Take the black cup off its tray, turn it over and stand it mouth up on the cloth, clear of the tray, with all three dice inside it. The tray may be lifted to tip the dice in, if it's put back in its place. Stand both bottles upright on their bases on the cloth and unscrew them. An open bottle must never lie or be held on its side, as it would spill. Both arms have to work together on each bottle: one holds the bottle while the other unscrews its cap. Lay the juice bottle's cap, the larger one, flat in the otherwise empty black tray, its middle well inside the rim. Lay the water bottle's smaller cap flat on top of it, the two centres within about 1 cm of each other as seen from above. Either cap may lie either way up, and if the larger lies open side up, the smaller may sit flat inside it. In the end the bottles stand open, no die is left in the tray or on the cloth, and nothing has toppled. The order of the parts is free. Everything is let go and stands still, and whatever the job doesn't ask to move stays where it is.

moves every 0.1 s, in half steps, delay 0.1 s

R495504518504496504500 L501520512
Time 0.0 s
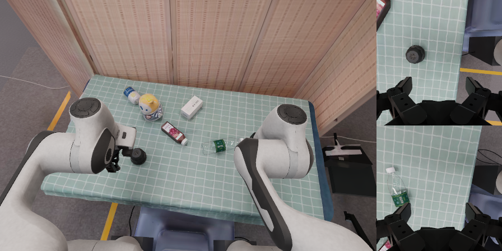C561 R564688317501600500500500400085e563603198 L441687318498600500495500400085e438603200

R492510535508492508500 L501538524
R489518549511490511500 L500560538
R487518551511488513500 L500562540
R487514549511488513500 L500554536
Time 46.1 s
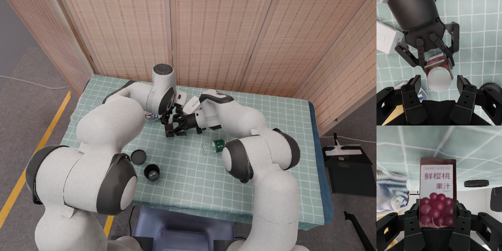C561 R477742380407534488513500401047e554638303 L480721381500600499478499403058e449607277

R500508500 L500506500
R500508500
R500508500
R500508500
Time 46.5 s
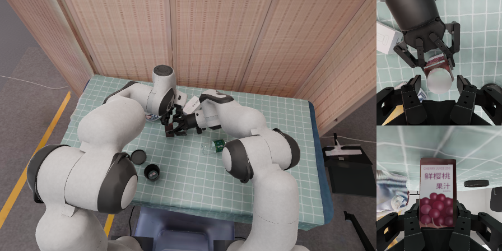C561 R477742380407534488513500401047e554638303 L480722381500600500478499403058e449608278

R500508500
R500508500
R500508500
R500508500
R500508500 L500500500500498500460
R500508500 L500500500500498500460
R500508500 L500500500500498500460
R500508500 L500500500500498500460
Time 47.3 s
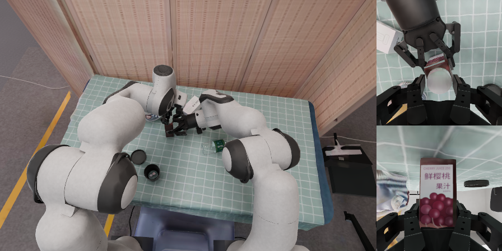C561 R477742380407534488513500401047e554638303 L480722381500600500479499402041e449608278

R500508500 L500500500500484500462
R500508500 L500500500500468498462
R500510500 L502500500500452498462
R502510500 L502500500500440500490
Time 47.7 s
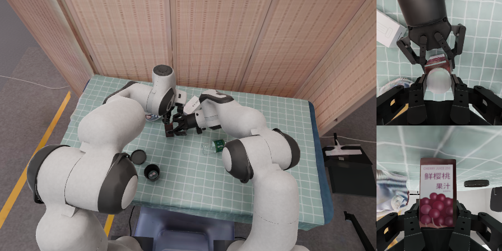C561 R476742380406533488513500401047e554638303 L480722381500600499496499400038e449608278

R502510500 L502500500500432502490
R502510500 L502500500500430500490
R502510500 L502500500500428500490
R502508500 L502500500500428500490
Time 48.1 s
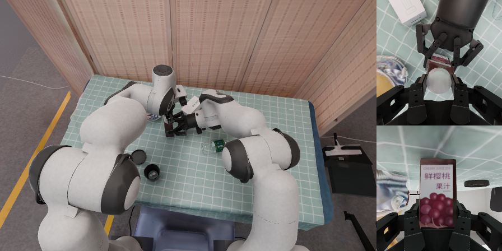C561 R476742380406533488513500401047e554638303 L480722381500600500547500412038e451608277

R502508500 L502498500500428500490
R502508500 L502498498500428498490
R502508500 L502498498500428500490
R502508500 L502498498500428500490
